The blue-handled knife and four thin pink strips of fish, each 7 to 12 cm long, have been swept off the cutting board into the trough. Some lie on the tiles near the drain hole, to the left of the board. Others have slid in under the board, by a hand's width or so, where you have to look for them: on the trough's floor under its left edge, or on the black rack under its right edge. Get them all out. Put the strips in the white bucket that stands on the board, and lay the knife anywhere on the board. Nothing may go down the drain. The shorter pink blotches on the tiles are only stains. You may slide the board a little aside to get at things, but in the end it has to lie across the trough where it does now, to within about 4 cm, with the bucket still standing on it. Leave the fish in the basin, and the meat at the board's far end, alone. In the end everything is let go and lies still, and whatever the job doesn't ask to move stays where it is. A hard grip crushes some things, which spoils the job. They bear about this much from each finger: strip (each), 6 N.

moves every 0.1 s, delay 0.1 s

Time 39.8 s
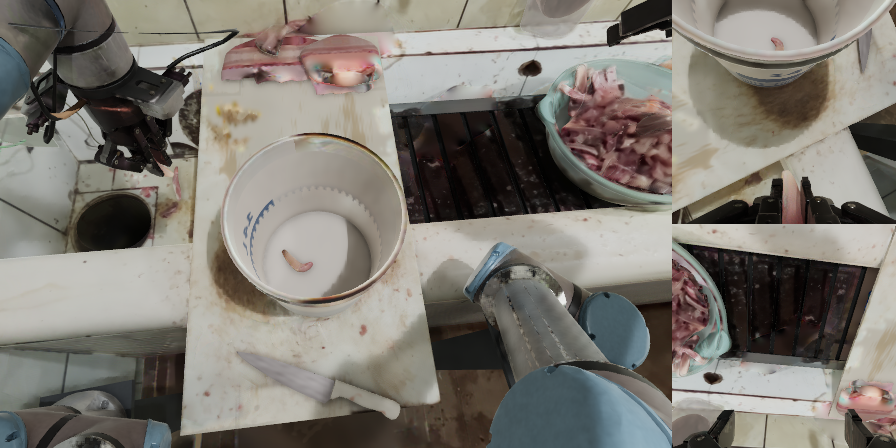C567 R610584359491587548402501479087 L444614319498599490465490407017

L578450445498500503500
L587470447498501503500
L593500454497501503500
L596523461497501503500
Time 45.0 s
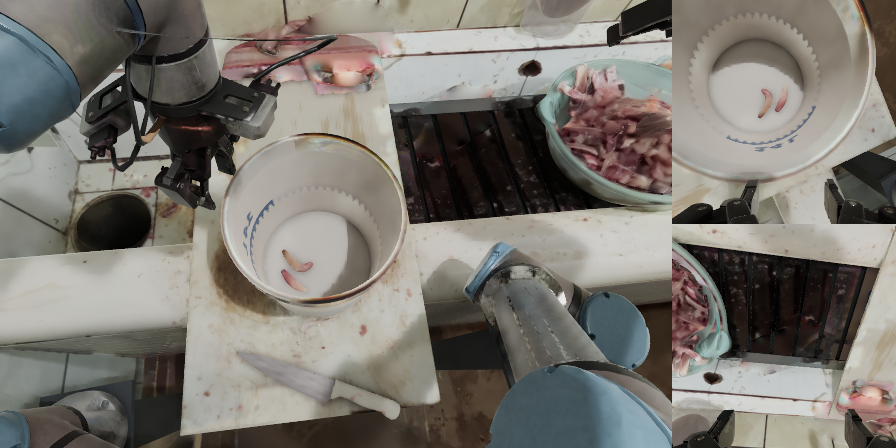C567 R610584359491587548402501479087 L462609310496599490469489406056

L429559558503496500500
L431564559502496500500
L432568559502495500500
L432569559502495500500
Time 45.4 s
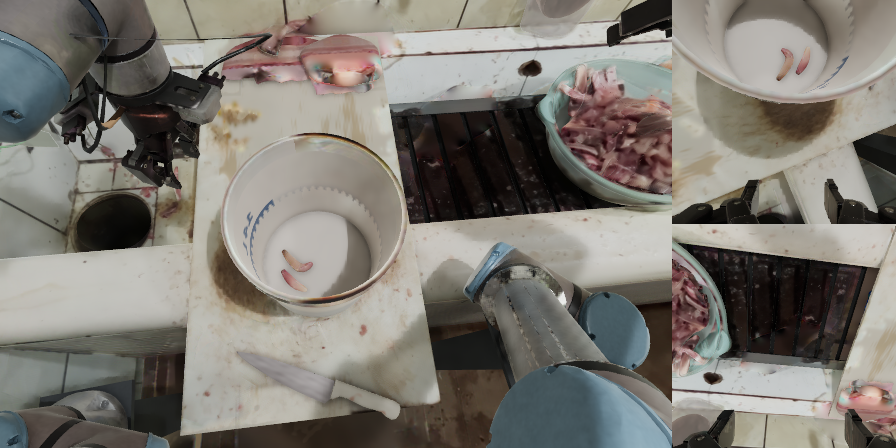C567 R610584359491587548402501479087 L445623325496600492472491404056

L433569559502495500500
L433569559502496501500
L433569560502496501500
L433570560502496501500
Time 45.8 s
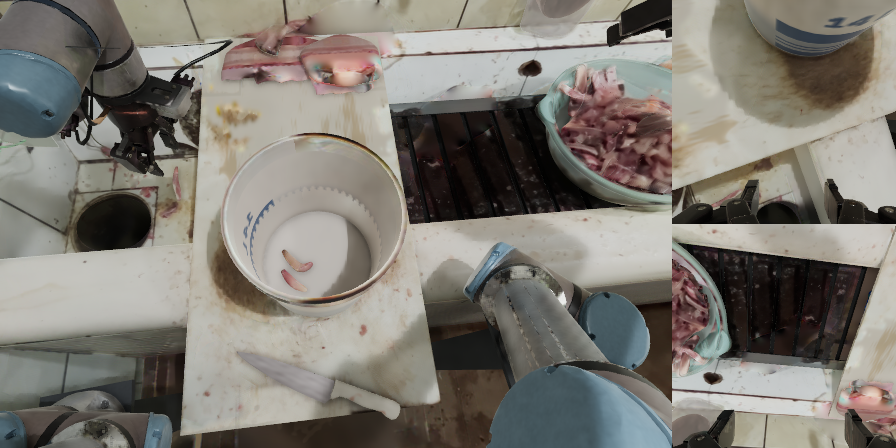C567 R610584359491587548402501479087 L430640339496600493476493403056

L433570560502496500500
L433570559502495500500
L436573559501495499500
L440576558500495498500
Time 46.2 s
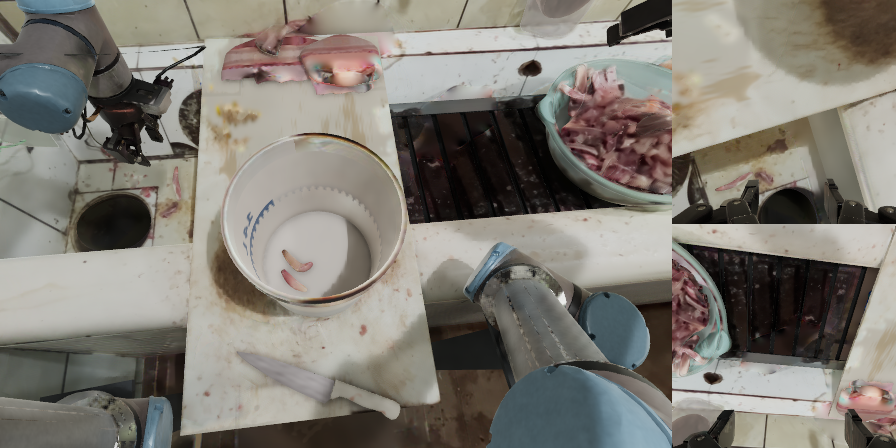C567 R610584359491587548402501479087 L414657354496600495480494402056

L447580557499495496500
L454585556498495494500
L464591553497495491500
L472595550496495488500
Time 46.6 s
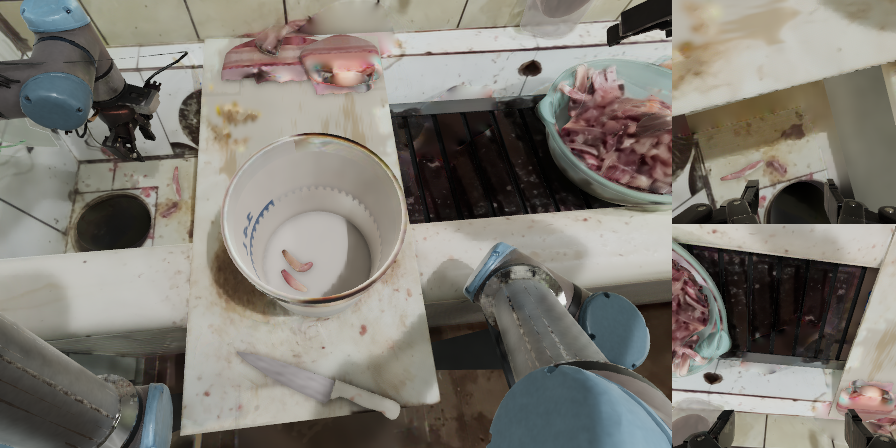C567 R610584359491587548402501479087 L402677367500600493483493402056

L483599546495495486500
L492602543494495484500
L499604539493495482500
L505606537492495481500
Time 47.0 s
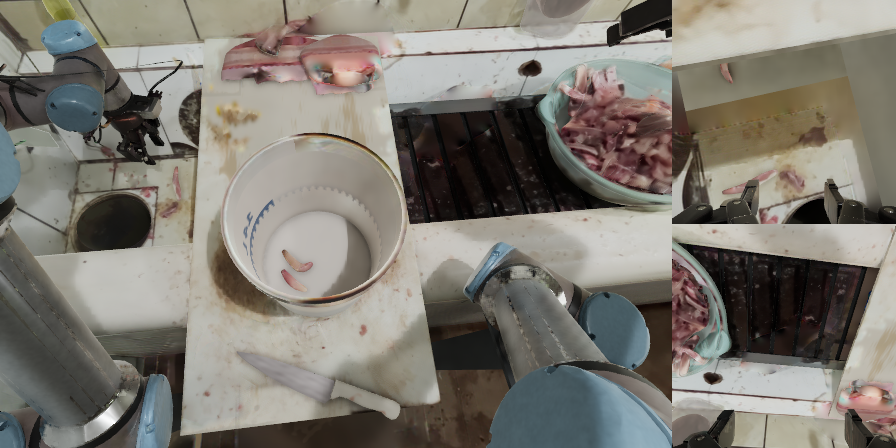C567 R610584359491587548402501479087 L398701378512599489486491401056

L511605536492495479500
L517605535492495479500
L531599535494496476500
L543593535496496475500
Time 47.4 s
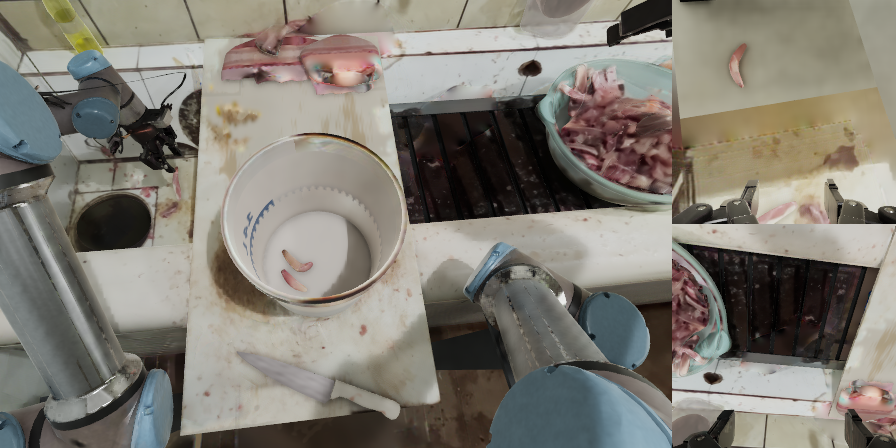C567 R610584359491587548402501479087 L401726387530594483488486402056

L563576533499497473500
L578562531502498472500
L589540527505499474500
L595524523508499475500
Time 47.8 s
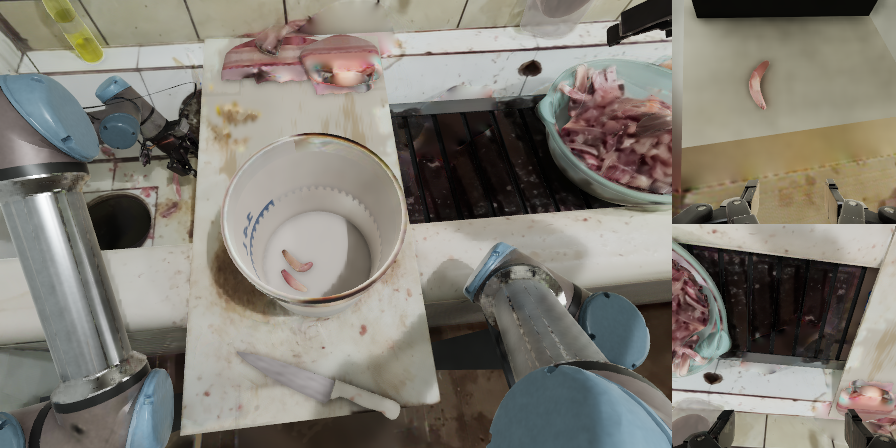C567 R610584359491587548402501479087 L417744395550585484488488401056

L587510518509499479500
L579502514508499483500
L561498510507500487500
L546497507505500491500
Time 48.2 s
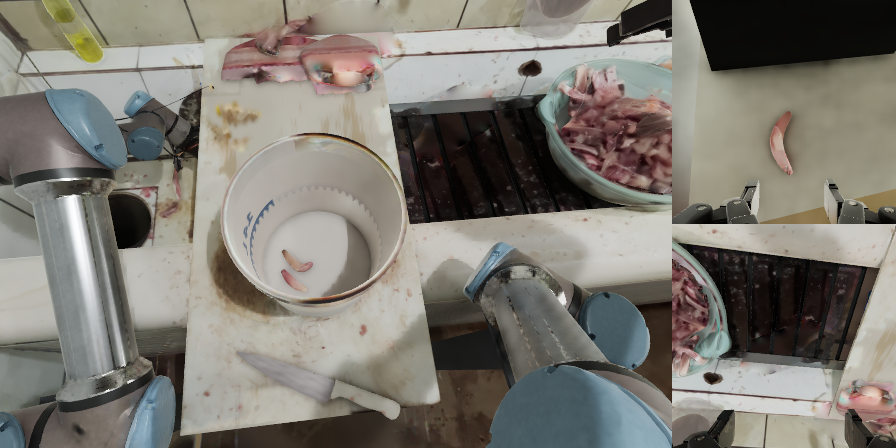C567 R610584359491587548402501479087 L437746399564576490487498401056

L529498504503500494500
L517499502502500496500
L509500501
L504500500
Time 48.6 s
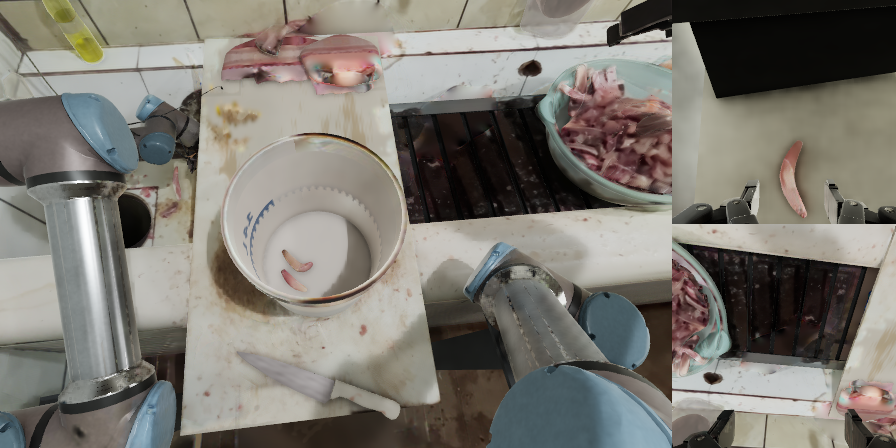C567 R610584359491587548402501479087 L444746400568573492487501401056

L502500500
hold
hold
hold
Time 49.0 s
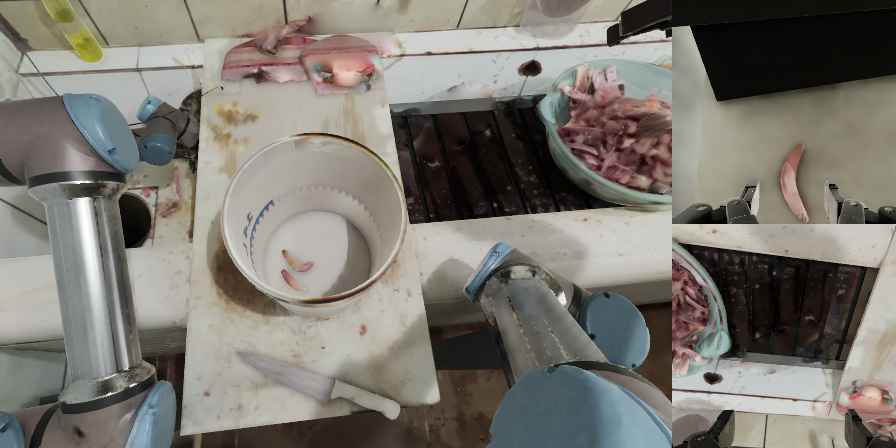C567 R610584359491587548402501479087 L445746400568573492487501401056

hold
L504503499
L508507498
L517513496499500498500
L524519494
L525521494499500497500
L523521496
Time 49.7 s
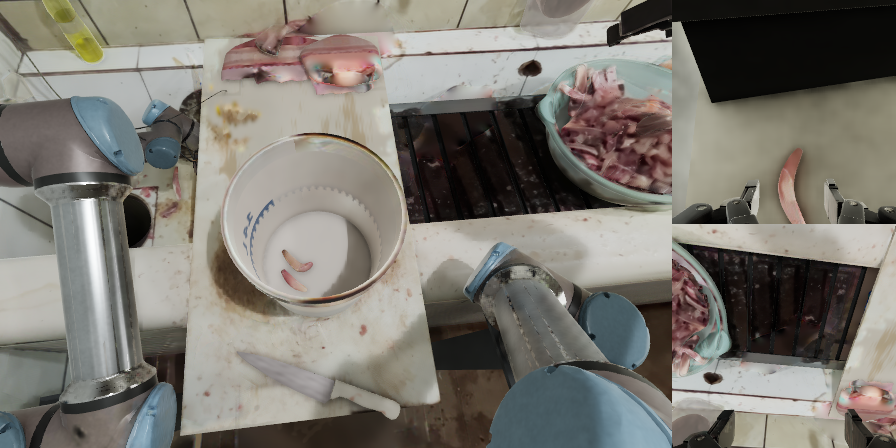C567 R610584359491587548402501479087 L449750399569572491487501401056

L519521497
L516521498
L513519499
L511517500
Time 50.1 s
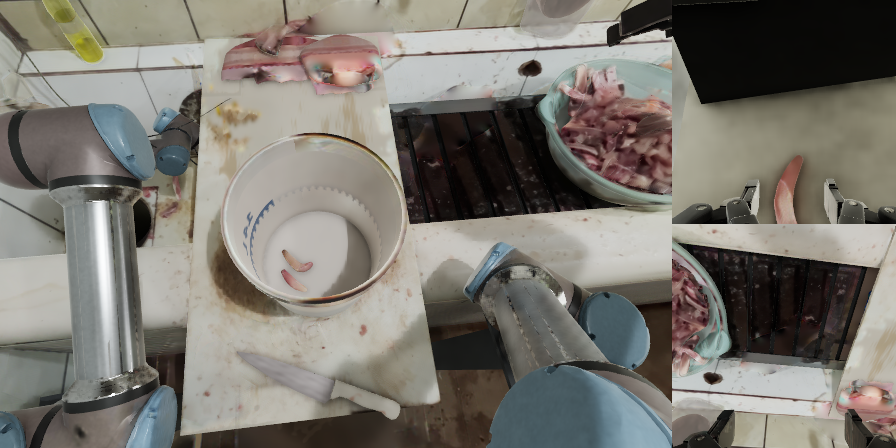C567 R610584359491587548402501479087 L453755398570571491487501401056

L507512500
L504508501
L502505501500500500470
L501503501500500500470
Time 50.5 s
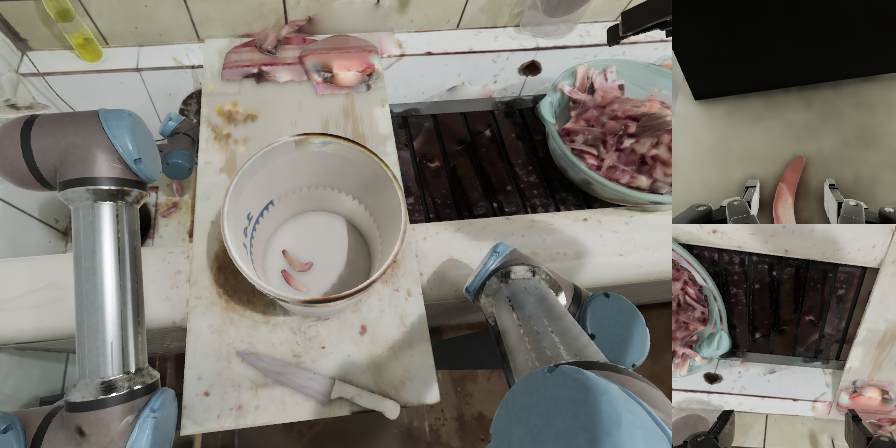C567 R610584359491587548402501479087 L455757398570570491487501401056

L500503500500500500470
L500503499
L499501497499500500485
L497499497
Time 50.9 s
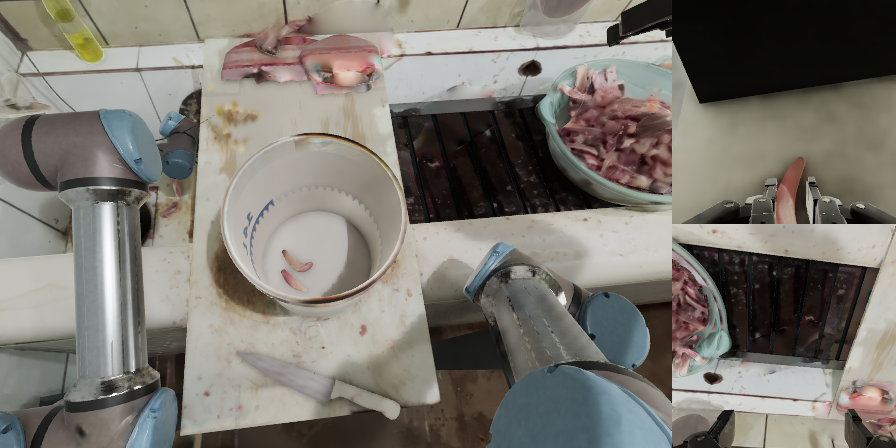C567 R610584359491587548402501479087 L456757399571570492487502401026

L496492498
L495488498
L487480501
L480474503
